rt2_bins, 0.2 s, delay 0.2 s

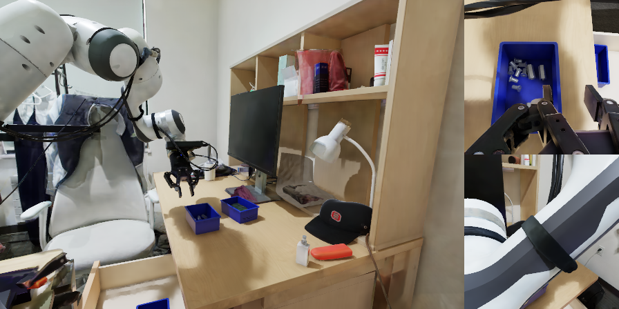R 524 184 111, -12 -67 -74, -98 17 0, 40. Camera 191 -551 390, 58 80 -16, 81 -59 2

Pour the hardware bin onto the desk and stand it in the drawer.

0 127 123 110 128 128 128 140
